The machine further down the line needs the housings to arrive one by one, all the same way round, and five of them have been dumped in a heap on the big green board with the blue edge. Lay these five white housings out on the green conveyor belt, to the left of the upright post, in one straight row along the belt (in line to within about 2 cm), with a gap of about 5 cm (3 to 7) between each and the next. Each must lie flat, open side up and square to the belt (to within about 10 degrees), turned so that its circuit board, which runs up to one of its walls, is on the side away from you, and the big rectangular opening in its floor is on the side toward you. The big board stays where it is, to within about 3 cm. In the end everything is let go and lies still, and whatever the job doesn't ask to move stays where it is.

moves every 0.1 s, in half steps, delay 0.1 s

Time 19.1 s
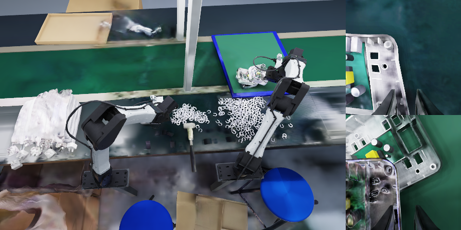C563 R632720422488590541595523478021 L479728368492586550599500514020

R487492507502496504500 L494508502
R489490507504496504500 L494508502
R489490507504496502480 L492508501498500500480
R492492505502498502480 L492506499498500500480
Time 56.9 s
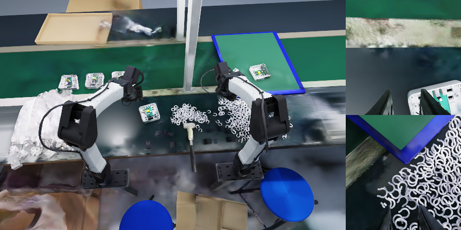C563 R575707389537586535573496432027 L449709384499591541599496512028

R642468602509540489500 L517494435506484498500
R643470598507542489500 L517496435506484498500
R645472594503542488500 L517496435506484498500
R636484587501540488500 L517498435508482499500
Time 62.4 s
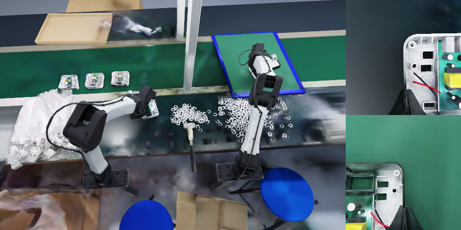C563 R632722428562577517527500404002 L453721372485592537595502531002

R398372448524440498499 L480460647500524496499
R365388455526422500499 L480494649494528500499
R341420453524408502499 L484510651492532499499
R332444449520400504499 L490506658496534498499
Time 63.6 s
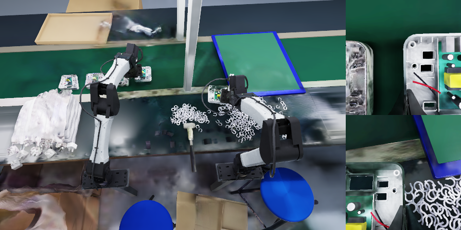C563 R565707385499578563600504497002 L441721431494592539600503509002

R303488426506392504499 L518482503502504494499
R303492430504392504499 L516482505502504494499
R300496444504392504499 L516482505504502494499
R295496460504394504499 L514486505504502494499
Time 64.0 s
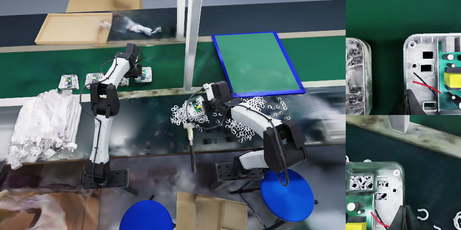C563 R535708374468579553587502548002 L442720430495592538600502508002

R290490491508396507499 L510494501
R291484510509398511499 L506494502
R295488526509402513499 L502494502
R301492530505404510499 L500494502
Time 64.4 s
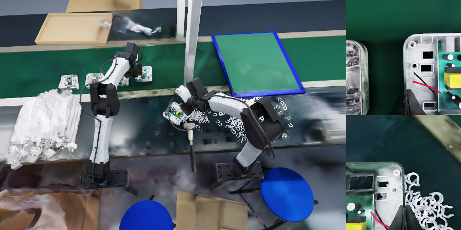C563 R504713375449580531554501584002 L443720430497592539600500507002

R311502527503408510499 L500496502
R324508520501410510499 L500494500
R372520498497426508499 L500492500
R415526481494442506499 L498492502
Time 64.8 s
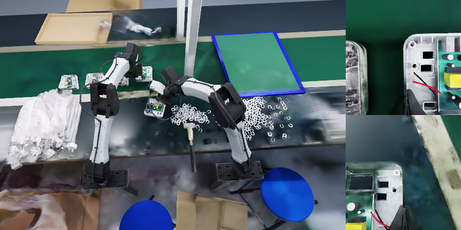C563 R474717386439579512516497599002 L443721431497592539600500507002

R461514465490462505499 L498490500
R479496466492474505499 L500490502
R486480471493482509499 L500490502
R482472476495486512499 L500490502
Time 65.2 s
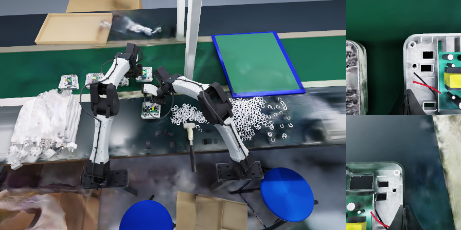C563 R468723386441580501500499600002 L443721430497592539600500507002

R482474478493488511499 L500490502
R482474478493490511499 L500490500
R482474478493490511499 L500490500
R484476479493490511499 L500492500
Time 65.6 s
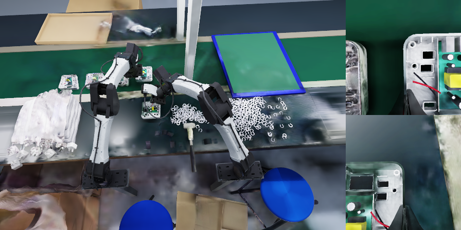C563 R468723386440580500498499600002 L443720431497592539600500507002

R485478481495492510499
R487480485495494508499 L500506500
R493484491498496506499 L500506500
R496486498 L500506500
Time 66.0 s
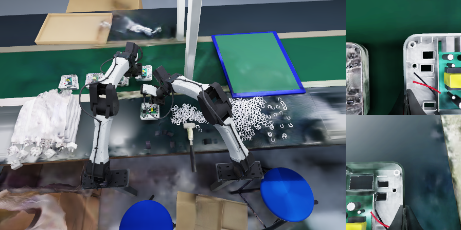C563 R466722383438578496495502600002 L443719431498592540600500507002

R500490502 L500506500
R502492504 L500506500
R502492504 L500506500
R502492504 L500506500
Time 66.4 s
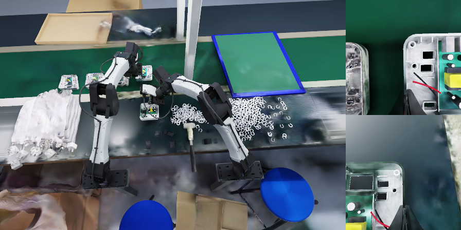C563 R466721382437577494494502600002 L443719431498592540600500507002

R502492504 L500506498
R502492504 L500504500
R502492504 L500506500
R502492504 L500506500
R500492504 L500504500
R500492502 L500504500
R500492502 L500504500
R500494502 L500506500
R500496502 L500506498
L500508498
L500508498
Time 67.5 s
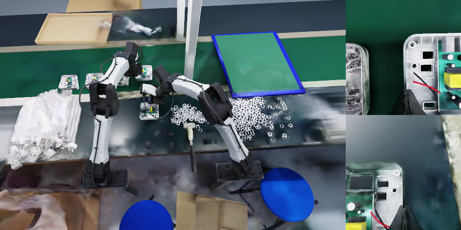C563 R466720383436577495494502600002 L443718431498591540600500507002

L498508498
R500528502 L498532494
R502554502 L499558492
R502564502 L499566490
R504574496 L500548498
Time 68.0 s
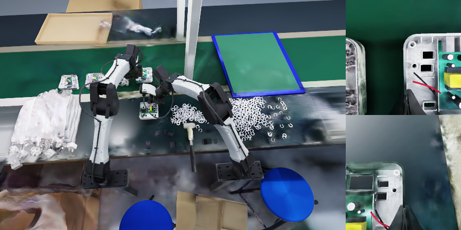C563 R465720383435576496494500600002 L443724429497593538600500507002

R504566496 L503514512508500499499
R504560496496500494499 L503502512508500501499
R506560494494500494499 L500504504
R509560493495500492499 L498506500
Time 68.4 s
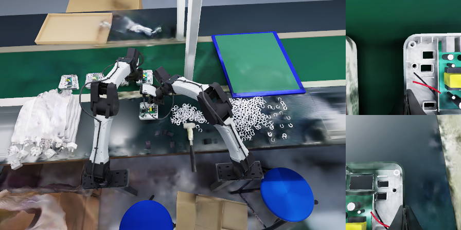C563 R465721384434575497494498600002 L443728430498592539600499507002

R509562493493500491515 L498508500500500500515
R509560493493500491515 L498506500500500502515
R511556493492500493512 L498504500500500502512
R509542493494500494500 L498504498
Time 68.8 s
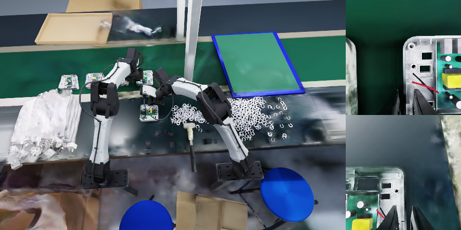C563 R465725384435576496494500600015 L443728430498592540600499507015

R506520494 L496504496
R502504498 L496504496
R500472502506502504500 L498504496
R496444506509502509500
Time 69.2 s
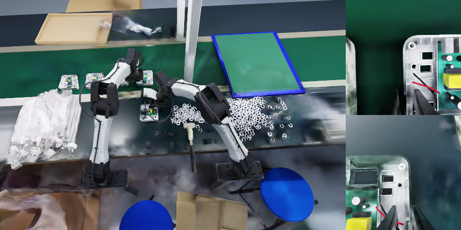C563 R466729383437577495494501600016 L443728430498592539600499507016

R493416508513502511500 L500472502506500500500
R491386513517502513500 L500446506510500499500
R517362507519508514500 L501418508516500497500
R548354500517516511500 L503386516522500496500
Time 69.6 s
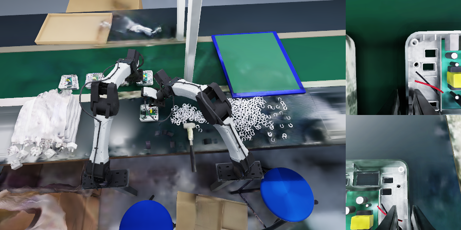C563 R466724383435576498494498600016 L443729429497592539600500507016

R600372484510530503512 L509366493527522494500
R636392483506542498512 L513364467527542494500
R660416479501550492507 L522398425520574496512
R664428479499552490500 L533424412519596493512
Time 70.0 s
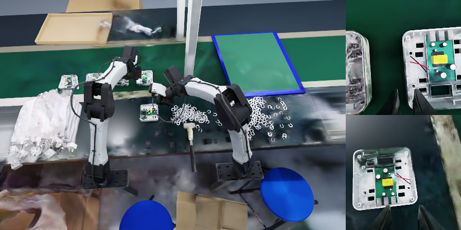C563 R482709378436577508506494600027 L443716424502590545600499497018

R662434475495552490500 L534456404519612493507
R667440469493552489500 L536472403521618492500
R672446461489552487500 L540480399523622488500
R674452456487552487500 L546478397526626482500
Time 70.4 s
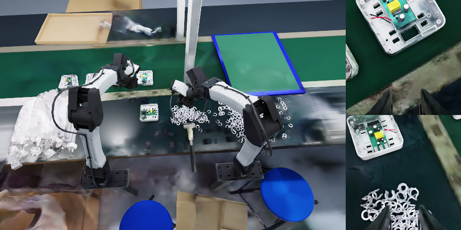C563 R508701374445580522531495595028 L445714406524589538588497452027

R666456453483550489500 L548476397526624476500
R661464449481546488500 L548480395526622472500
R626474454483536491500 L544480405520602474500
R594484455485526493500 L539480419514584475500
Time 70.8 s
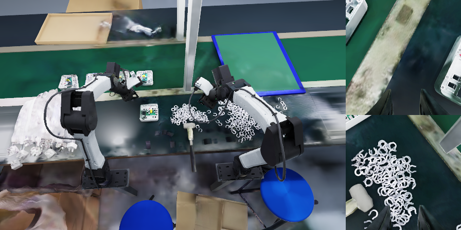C563 R534693370456584532555497584028 L448717391548585523549496413027

R553492462488514495500 L530474444512556479500
R528494470490506497500 L523474462507536483500
R516492479494504498500 L516476475503522484500
R511490485 L512478481501514486500
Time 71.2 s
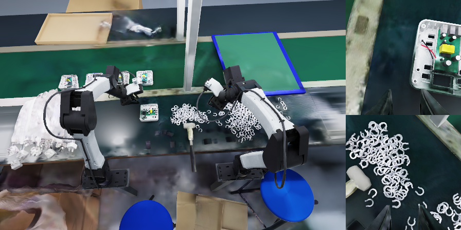C563 R543693366460587530561501579028 L451716384557581513524499403027

R507488489 L511478485499510486500
R507486492 L509478487499506486500
R507486492 L509478489499504488500
R506486494 L509480493499502490500
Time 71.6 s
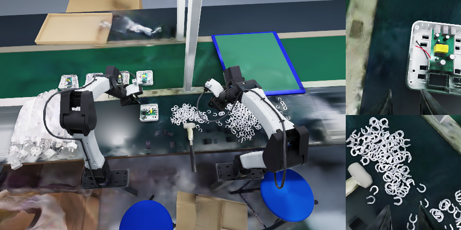C563 R543693365461588528561502579028 L452716383559580511520499402028

R504486494 L508482495499502492500
R504490498 L506484496500502494500
R502494500 L502486502
L500490504
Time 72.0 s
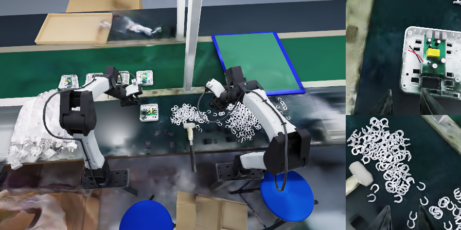C563 R544692364461587529562501579028 L453715382562578509518496402028

L500492506
R498496502 L500496506
R498496502 L500498506
R498496502 L500498506
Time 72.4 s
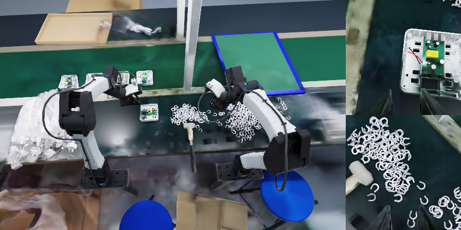C563 R544692364461587529562501578028 L453714382563577509518497402028

R498496502 L500500504
R498496502
R498496502
hold
hold
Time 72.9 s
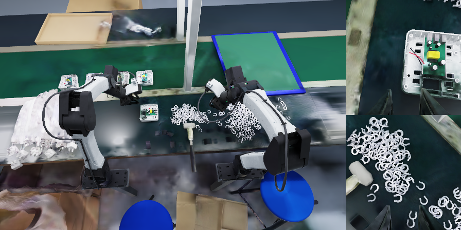C563 R544692365461587530562501578028 L453713382563577510518497402028

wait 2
L524512504504506500500
L548520508506514500500
L567530513508518501500
L579542514508522501500
L563566515502518500500
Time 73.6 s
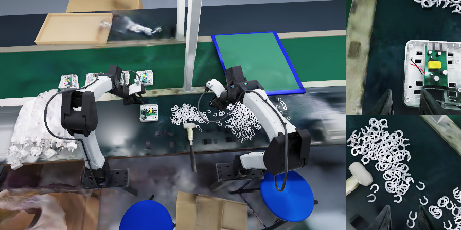C563 R544692365461587530562501578028 L459714383563577509513501401028

L543582513498512502500
L519578510494506502500
L509566507494504502500
L506552506494502502500
